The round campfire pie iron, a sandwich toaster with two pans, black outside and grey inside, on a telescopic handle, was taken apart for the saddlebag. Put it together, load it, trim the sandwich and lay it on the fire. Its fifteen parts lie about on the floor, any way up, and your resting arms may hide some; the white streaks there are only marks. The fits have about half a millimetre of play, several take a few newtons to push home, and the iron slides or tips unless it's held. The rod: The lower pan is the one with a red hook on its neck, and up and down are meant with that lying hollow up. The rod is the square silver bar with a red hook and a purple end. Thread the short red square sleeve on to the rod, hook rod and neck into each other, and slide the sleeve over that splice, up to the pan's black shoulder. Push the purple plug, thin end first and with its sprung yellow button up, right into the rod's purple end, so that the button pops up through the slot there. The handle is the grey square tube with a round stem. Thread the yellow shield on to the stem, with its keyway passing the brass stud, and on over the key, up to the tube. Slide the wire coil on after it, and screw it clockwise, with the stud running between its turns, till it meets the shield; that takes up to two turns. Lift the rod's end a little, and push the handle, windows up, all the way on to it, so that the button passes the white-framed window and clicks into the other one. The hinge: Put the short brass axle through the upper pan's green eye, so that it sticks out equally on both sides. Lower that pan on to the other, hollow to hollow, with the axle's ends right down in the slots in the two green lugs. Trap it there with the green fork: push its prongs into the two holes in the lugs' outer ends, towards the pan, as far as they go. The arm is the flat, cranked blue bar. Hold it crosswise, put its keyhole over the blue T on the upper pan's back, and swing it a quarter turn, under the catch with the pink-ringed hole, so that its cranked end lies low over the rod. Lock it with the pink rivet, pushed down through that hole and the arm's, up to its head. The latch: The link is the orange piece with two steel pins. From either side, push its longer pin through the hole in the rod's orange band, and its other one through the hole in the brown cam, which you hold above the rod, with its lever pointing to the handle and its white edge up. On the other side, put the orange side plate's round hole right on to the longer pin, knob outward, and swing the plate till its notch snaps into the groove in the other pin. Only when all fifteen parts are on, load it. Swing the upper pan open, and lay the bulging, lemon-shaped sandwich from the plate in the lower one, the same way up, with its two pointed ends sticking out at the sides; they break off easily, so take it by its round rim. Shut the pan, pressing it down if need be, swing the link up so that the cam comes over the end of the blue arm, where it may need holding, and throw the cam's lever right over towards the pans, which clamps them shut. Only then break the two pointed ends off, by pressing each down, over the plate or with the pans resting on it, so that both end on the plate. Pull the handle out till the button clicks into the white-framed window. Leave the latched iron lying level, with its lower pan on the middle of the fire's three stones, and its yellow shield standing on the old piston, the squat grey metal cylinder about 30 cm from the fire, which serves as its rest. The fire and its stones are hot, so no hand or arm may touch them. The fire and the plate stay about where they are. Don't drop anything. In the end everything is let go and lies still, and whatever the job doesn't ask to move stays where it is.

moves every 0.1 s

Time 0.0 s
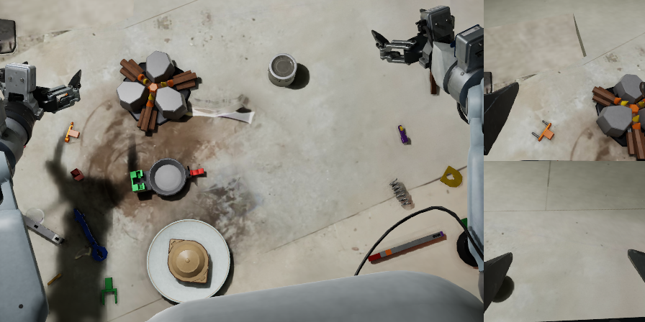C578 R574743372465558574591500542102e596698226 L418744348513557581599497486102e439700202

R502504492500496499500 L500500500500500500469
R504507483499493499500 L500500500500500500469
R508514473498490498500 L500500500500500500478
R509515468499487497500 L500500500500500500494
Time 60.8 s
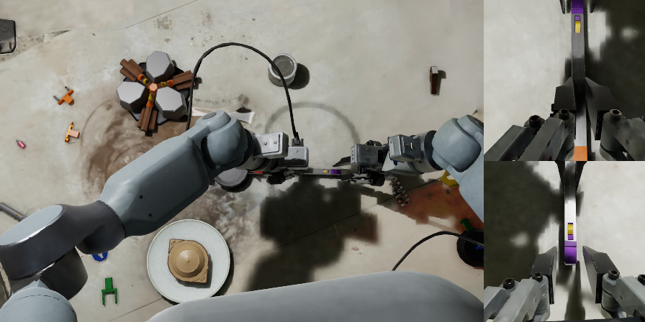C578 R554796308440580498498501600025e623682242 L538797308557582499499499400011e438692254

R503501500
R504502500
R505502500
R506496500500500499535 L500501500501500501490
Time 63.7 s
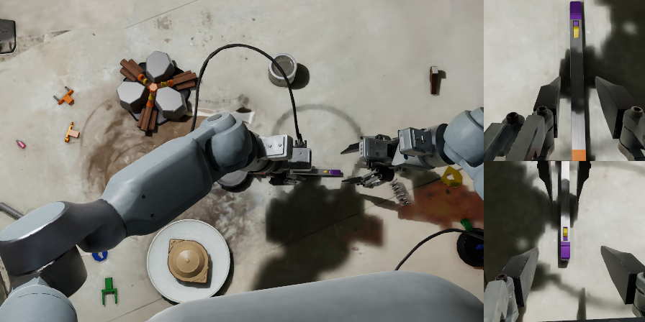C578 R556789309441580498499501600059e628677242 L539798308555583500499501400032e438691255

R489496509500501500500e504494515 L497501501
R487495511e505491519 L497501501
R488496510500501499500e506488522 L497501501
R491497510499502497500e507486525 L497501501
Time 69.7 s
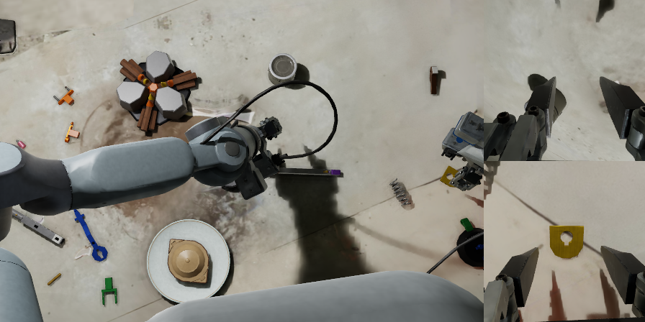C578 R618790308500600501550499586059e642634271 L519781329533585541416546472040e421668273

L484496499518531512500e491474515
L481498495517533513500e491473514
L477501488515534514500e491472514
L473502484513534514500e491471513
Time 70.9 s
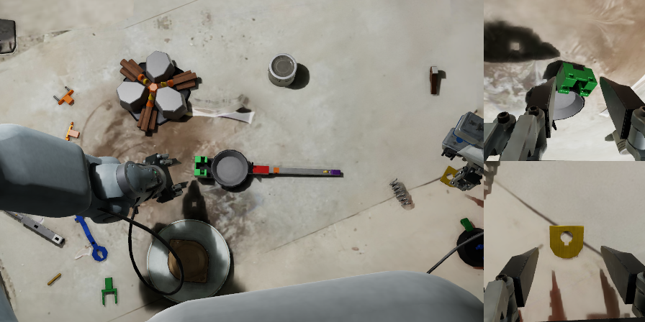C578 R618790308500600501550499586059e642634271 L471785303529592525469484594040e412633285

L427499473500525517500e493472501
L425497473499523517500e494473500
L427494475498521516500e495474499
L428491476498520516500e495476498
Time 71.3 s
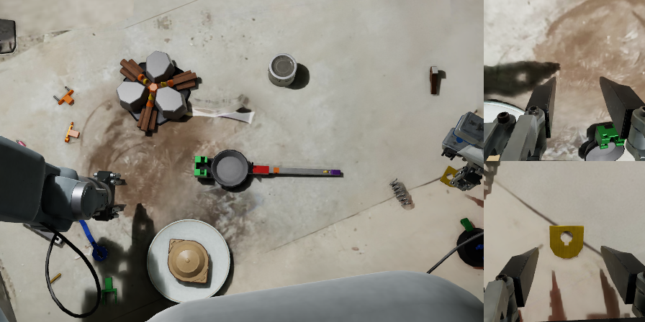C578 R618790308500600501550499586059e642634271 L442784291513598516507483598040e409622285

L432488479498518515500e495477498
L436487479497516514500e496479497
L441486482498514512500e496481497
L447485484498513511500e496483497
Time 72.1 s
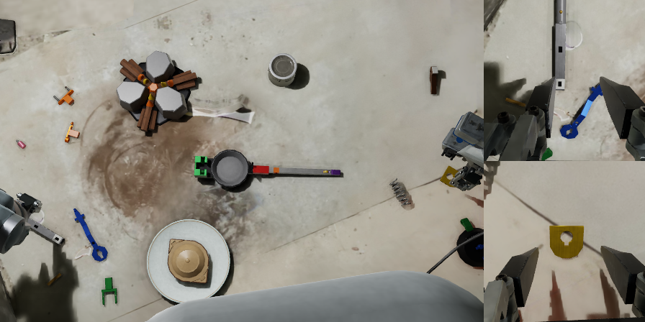C578 R618790308500600501550499586059e642634271 L401773277487599508546498589040e407609282

L482492495499504504500e499494498
L490495496e499496499
L495498498e499499499
L499500498
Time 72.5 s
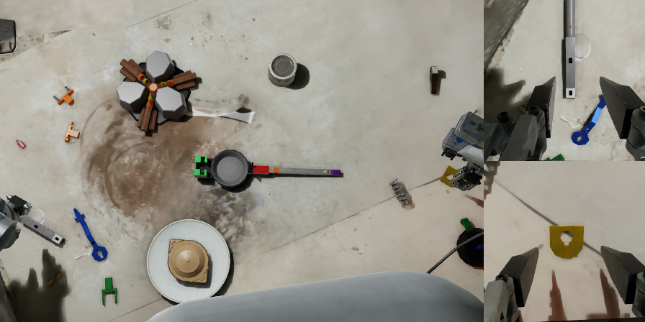C578 R618790308500600501550499586059e642634271 L398772276485599508548500588040e407608282

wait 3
L500510499
L500519499
L498524501
L497523503e509524508
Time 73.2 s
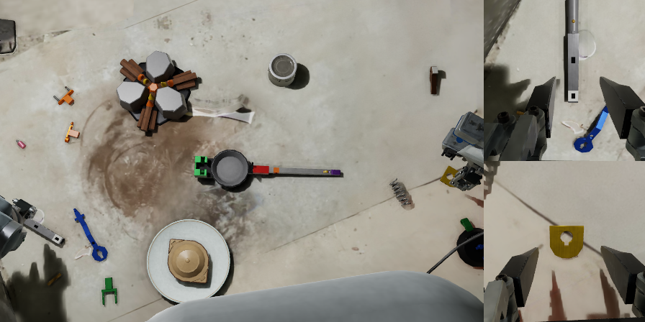C578 R618790308500600501550499586059e642634271 L398779275486599508547500588040e407614283

L498520503e511521508
L499515503
L498512502
L499510503
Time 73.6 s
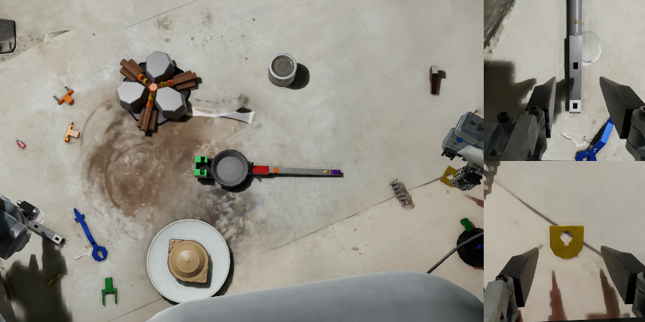C578 R618790308500600501550499586059e642634271 L397785275485599508547500588040e409621284

L499509504
L499508504
L499508504
L500508503e506508504
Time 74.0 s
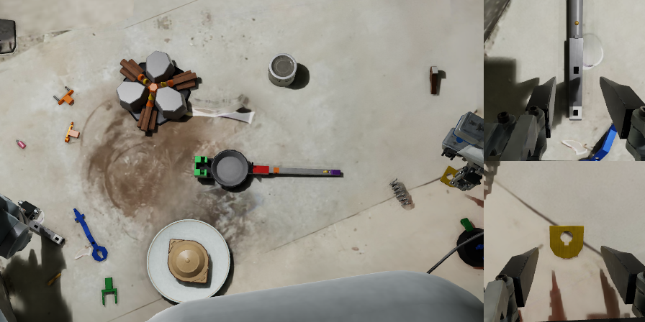C578 R618790308500600501550499586059e642634271 L397788276485599508547500588040e409624284

L500506503e507507504
L499503502
hold
hold
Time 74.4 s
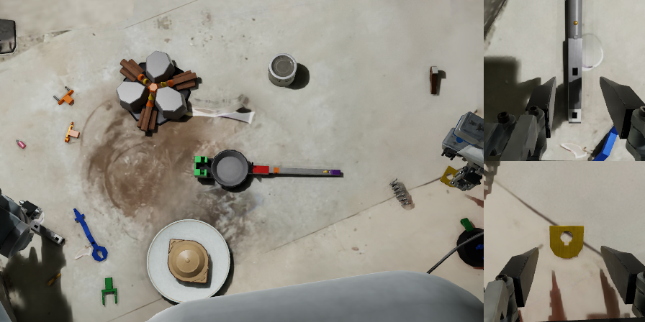C578 R618790308500600501550499586059e642634271 L397789276485599508547500588040e411625285

hold
hold
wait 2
R499507499500502500500 L499507500
R499513498500504500500 L497513499
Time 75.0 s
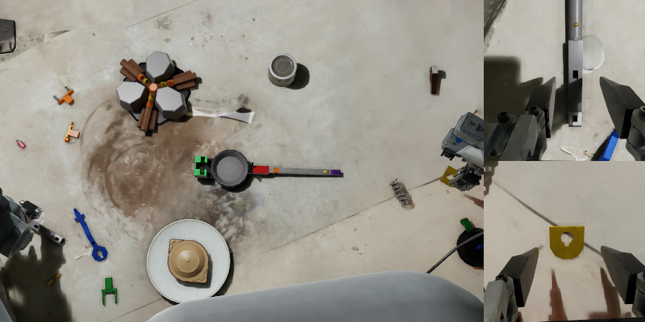C578 R618790308500600501551499586059e641635272 L396790276485599508548500588040e411626285

R499510498 L499510500
R501509501 L499509502
R500510502 L500510503
R500507501 L500508501
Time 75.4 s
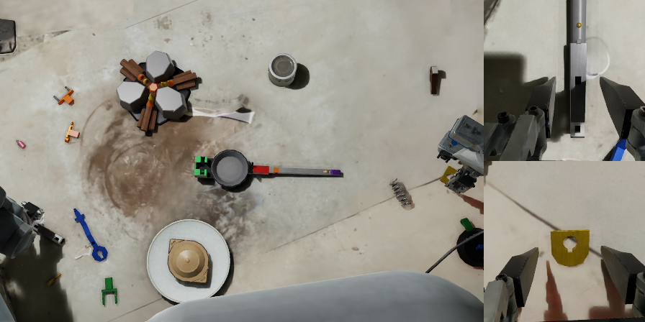C578 R618795307500600500553499585059e640638273 L395795276485599508548500588040e411631285

R501506501 L500506501
R500507501 L499507501
R499506501 L499506502
R500506501e495503507 L500506502
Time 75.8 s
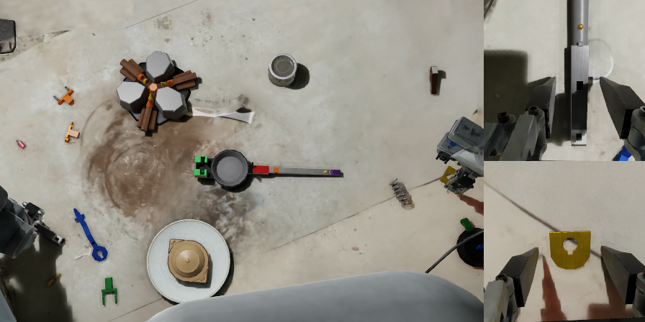C578 R618797307500600500553500585059e638640274 L395798276485599508548500588040e411633284

R500507501e495503508 L500507502
R501506500 L500506501
R501503501500500500460 L500503500500499501460
R500502500500500500460 L501501501501499501460
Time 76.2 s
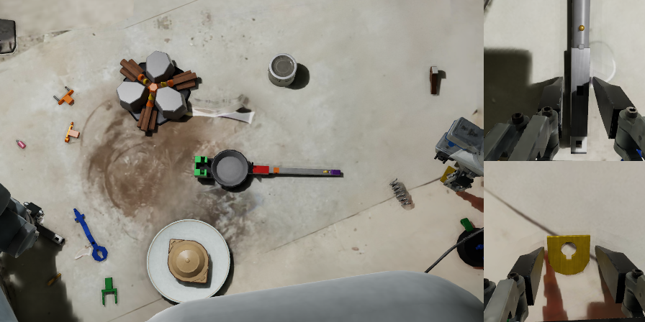C578 R618799308500600501553499585044e637640276 L395799277484598508547500588021e412635284

R500501499499500500460 L501500501501500500473
R500501499499500500462 L501500499500500500486
R500501499500500500462 L501500499500500500486
R500501499500500500462 L501500499500500500486
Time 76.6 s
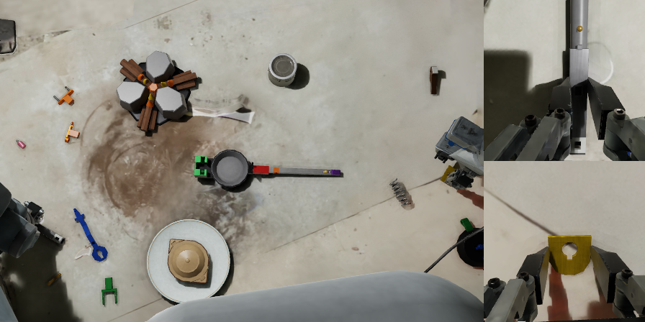C578 R618799308500600500553500585039e637641276 L395799277484598509547500588015e412635284

hold
hold
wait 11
L502490501
L504480502
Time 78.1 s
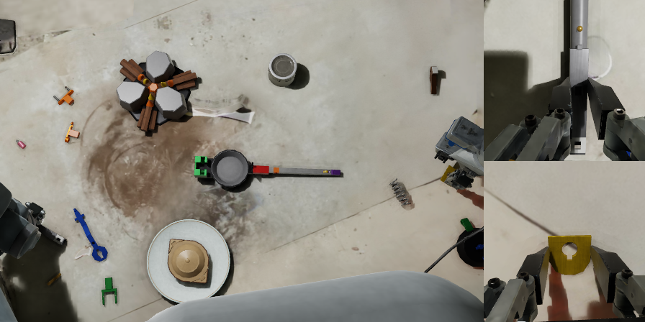C578 R618799308500600500553500585039e637641276 L396798277485598508547500588015e412634284

L506473505
L508472505500499499490
L517478510503494497490
L524484516506488495490
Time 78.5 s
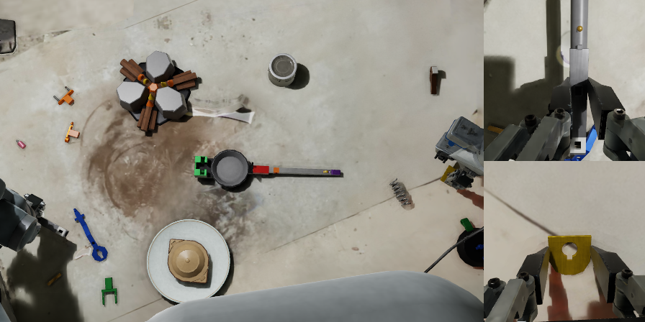C578 R618799308500600500553500585039e637640276 L401788280487599510541496591015e410624285

R500491499 L530493518507486493490
R500480499 L530499521508485493490
R498472501 L530501521509485493490
R495470501501498500490 L530502519508485492490
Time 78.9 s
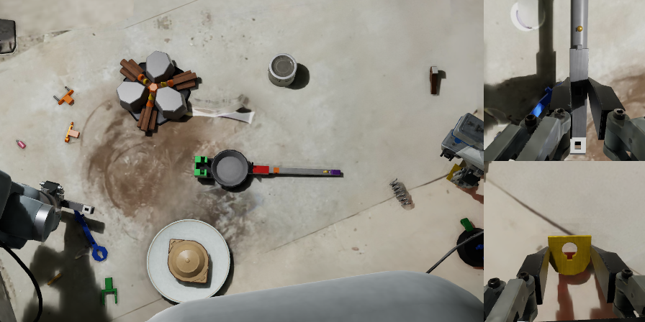C578 R619791307501600500553499585039e640635273 L413787289493598520519481596015e405624281

R489472502502491499490 L530502518508485492490
R485475502503486499490 L530502520508485493490
R480481503503483499490 L530502518507484493490
R482486502503482498490e500489505 L530501519507484493490e490516488
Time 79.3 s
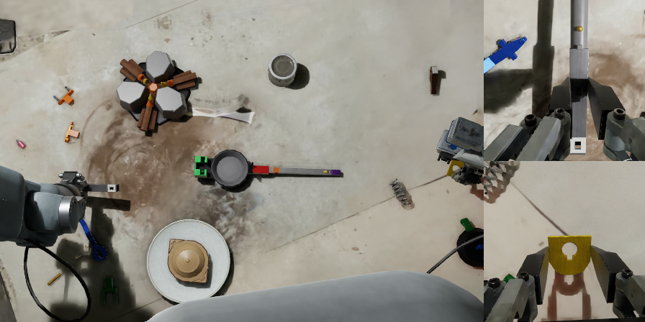C578 R614782309504600505533494594039e643629271 L425788298497595530494469595015e401629276

R481489502503482498490e498490508 L528500517506484493490
R482490503503482498490 L527498516506483493490
R482490503504482498490 L524496515504483494490
R482490502504482498490 L523496512503483493490
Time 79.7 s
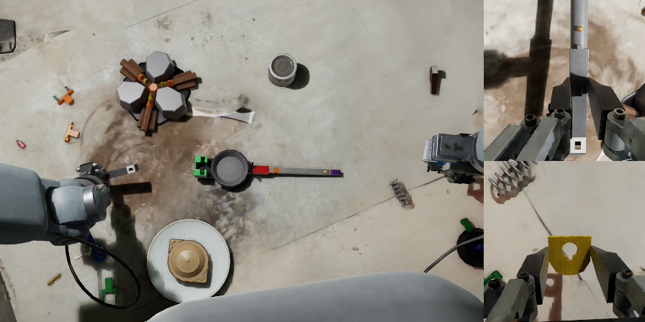C578 R607778310505599512506487599039e642626273 L435787304497593537467464588015e399635272

R482491502503482497490 L522494513503483494490
R483491502503482497490 L521495511501483494490
R482490503504482498490 L522494513501483493490
R484491501504482498490 L519493513502482494490
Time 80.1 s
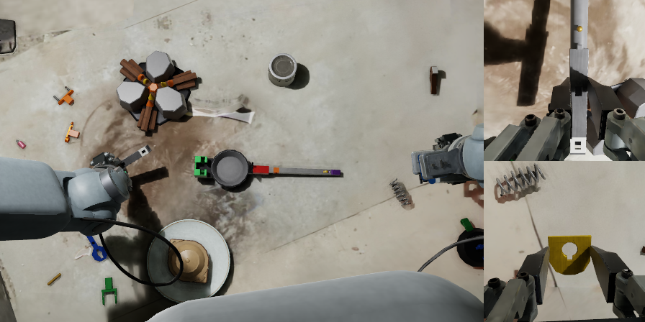C578 R602775311505598519482482597039e642625274 L442785309496593538446466577015e398638270

R483491502504482498490 L519493511502482494490
R483491502505483498490 L521494510501483494490
R483490502505483497490 L521494510500483494490
R484491501504482497490e496493509 L522495510499483494490
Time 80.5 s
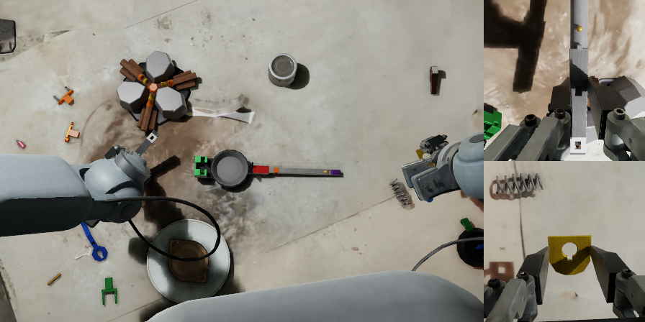C578 R595771312502596528454476585039e641623276 L450782313493593536422472556015e399643269

R483491502505482498490 L521495510499483494490
R484491503505482498490 L520496509498483494490
R484491501505483498490 L518497507497483494490
R484490503505483498490 L518496508497483494490
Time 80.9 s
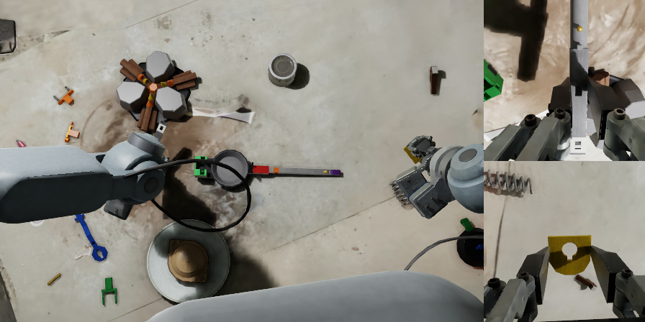C578 R589767313497593536432472568039e639620279 L458781314492595530408481535015e401647270

R484491502505482497490 L517497506496483494490
R484491503505482497490 L517497506496484494490
R485491501505483498490e499497501 L516498506495484494490
R485491502505483498490e501497499 L517498505495483493490
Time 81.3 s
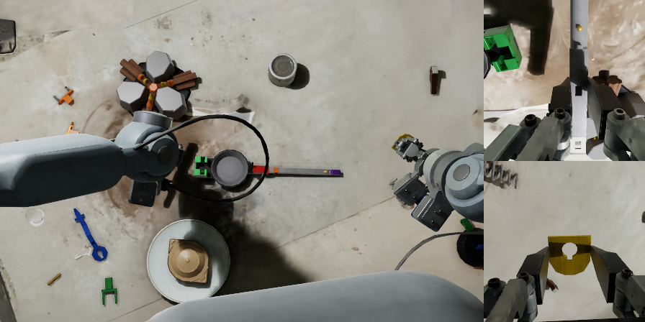C578 R582764315490590541416470544039e638618281 L465780315496598521401493512015e403650270

R485491501505483497490 L516497506495483493490
R484491502505482497490 L516498504494484494490
R485491503505483498490 L517498505494484494490
R486491503505483498490e502498496 L518498504494485493490
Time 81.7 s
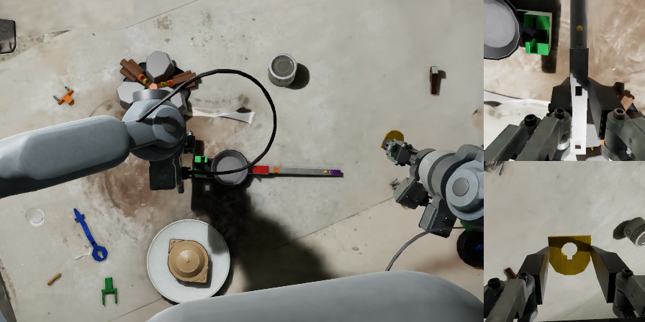C578 R576760315481587545406471518039e636616284 L472779316502599511401503489015e405653271

R485491502506482497490e504499494 L516498504493485493490
R485491503506483497490 L516497503492485493490
R484491501505483498490 L518497504492485492490
R485491503505483498490 L518498504492485492490
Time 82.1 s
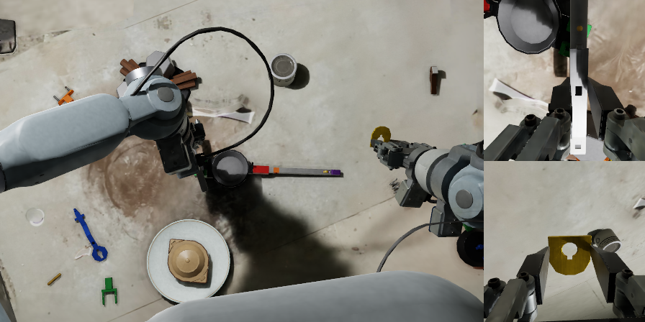C578 R569756316472584546404474490039e636615284 L480778315513599501407513466015e407656270

R485491503505483497490e501495499 L517498503492486492490
R485491503505482497490e501495498 L518498503492486491490
R485490504505483498490 L518498502491487491490
R485490505505483497490 L518498501491487491490
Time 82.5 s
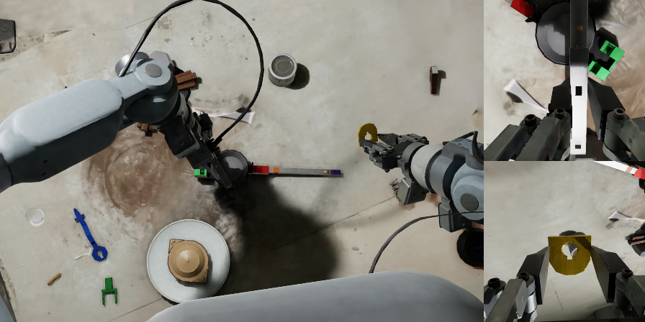C578 R563753317463582544409479463039e635612285 L488777315528596492418519446015e408659270

R485491504505483497490 L518497503491487491490
R485490504505482497490 L518497503491487491490
R486491503505482497490 L518496504491487490490
R486491505506482497490 L517496503491487489490
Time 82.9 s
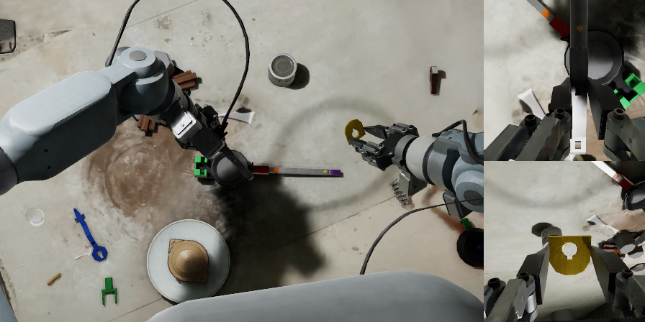C578 R556749317455580539422486439039e631608289 L496775316544589487433522429015e410662268

R486491504505482497490 L515496505492487489490
R486491505505483497490 L516494505492488489490
R486490506505483496490 L515493506492488489490
R485491504504482496490 L515493507492488488490
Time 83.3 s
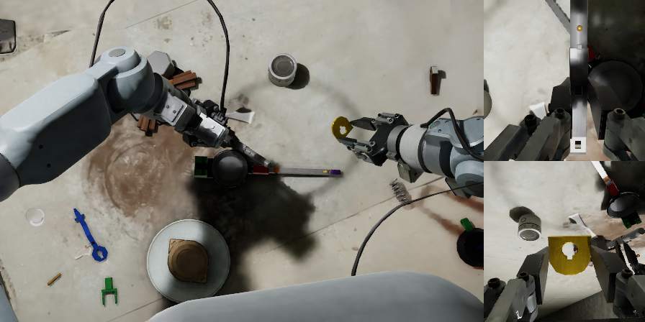C578 R549746318449580532441494420039e626603294 L503772317561578486451524416015e411666266

R484490505505482497490 L515493507492489488490
R486490505505482496490 L514492508492489488490
R486490505504482496490 L515491508492489487490
R485490506504482496490 L513492508492489487490
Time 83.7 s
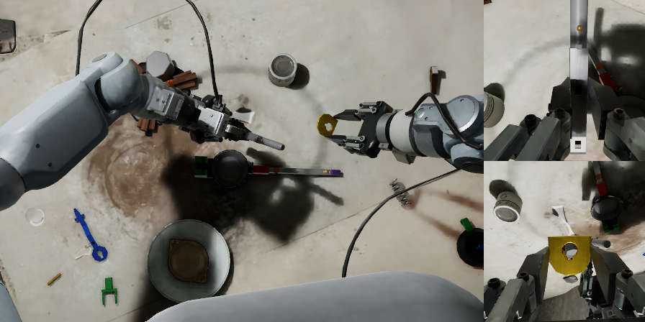C578 R543742318446581523461501408039e619598298 L508768320576565489468522408015e412670263

R486491506505482496490 L513493507492489488490
R485490506505482496490 L514492508492489488490
R485493506504484496490 L514492507493489488490
R485495507504487497490 L512494506494490489490
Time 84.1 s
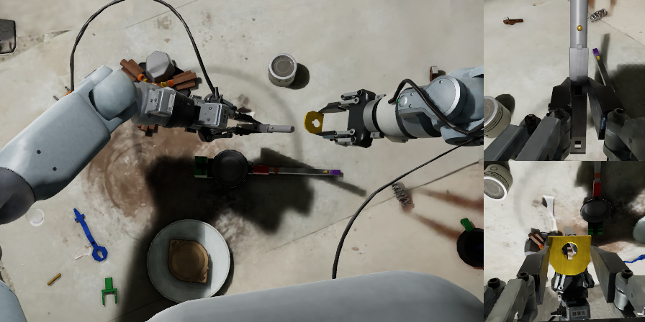C578 R537739319446583514487508401039e611592303 L514764323588548496487516402015e415675260

R488497505503490498490 L508496504495493492490
R491501504501495499490 L505502503497497496490
R494504504 L503505503499498498490
R495506502 L503507503499498498490
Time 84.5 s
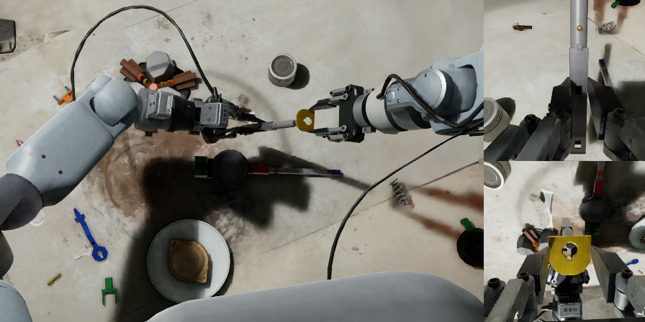C578 R533740320446584511496510401039e606592305 L517764324591541500495512401015e418678259

R495506502 L502507502
R494505503 L502507502499499499490
R495505503 L502506502499498498490
R497503502 L502504501
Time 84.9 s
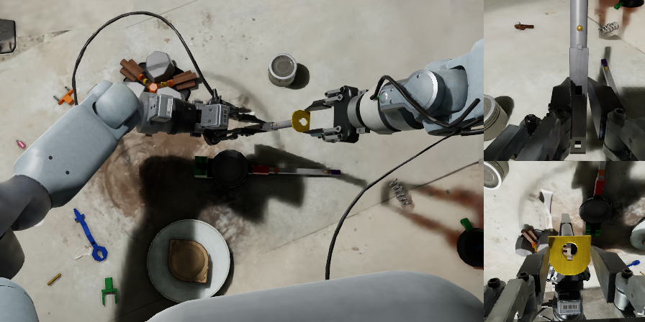C578 R532742321446584511496510401039e605594307 L517767324592539501497511401015e420680259

R498501501 L501501501
R498500501 L501499502
L501499502
L501499502
R499499502 L502498502
R499499502 L502498502
L502498502
L502498502
L502498502
L502498502
L502498502
hold
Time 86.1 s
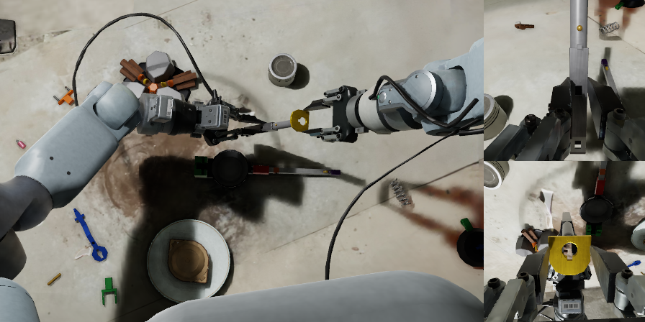C578 R532742321446583511495510401039e604595307 L517767324592539502497511401015e421680259

hold
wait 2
R499503500
R498505501
R498505500
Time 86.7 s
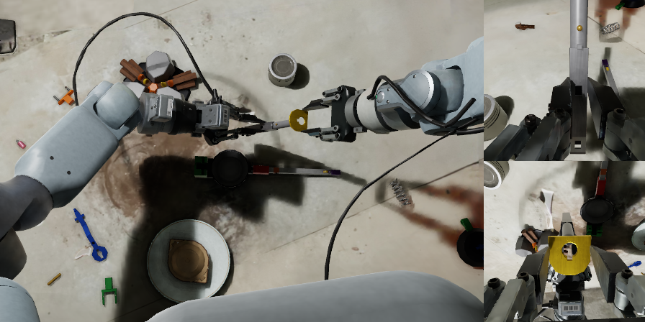C578 R531743321446584511496511401039e604595307 L517767324592539502497511401015e421680259

R498506500
R498507500500501500490
R499506500
R499503499
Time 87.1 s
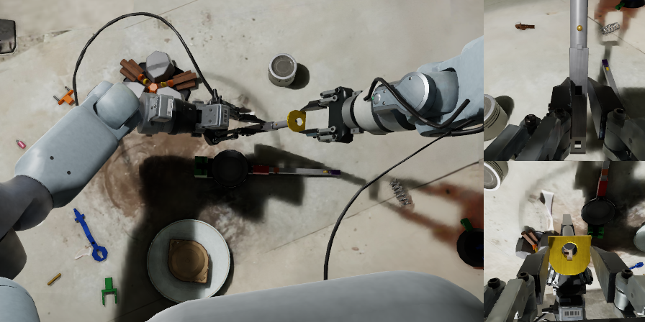C578 R530745322446584512495511401039e603597308 L517767324592539502497511401015e421680259

hold
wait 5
R499503500
R497505501
R498504502
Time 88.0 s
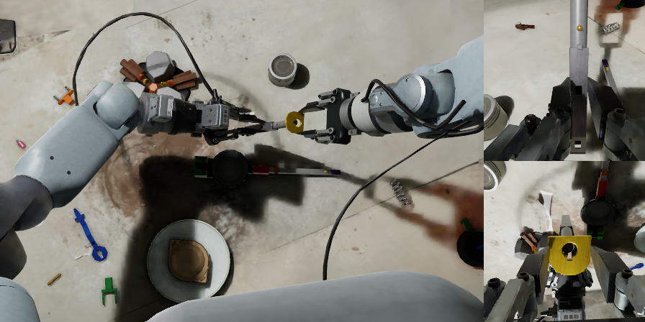C578 R530747321446584512495510401039e602599309 L517767324592539502497511401015e421680259

R498503502
R498503502
R497504501
R498504501
